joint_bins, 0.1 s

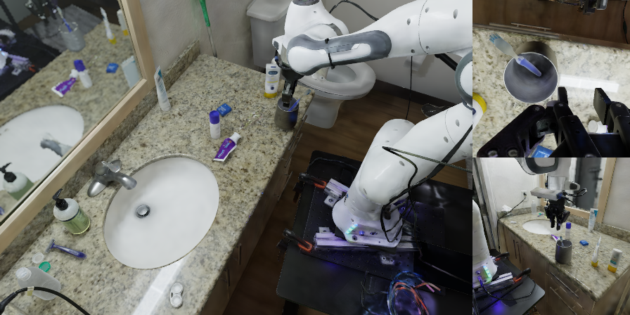R joints -11 -28 -26 -150 -11 123 -28, 310 -227 182, -1 3 -100, 1 100 3, 34. Camera 213 603 1000, 19 -55 -81, -95 -32 0

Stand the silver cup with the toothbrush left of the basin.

128 129 127 128 128 129 127 98
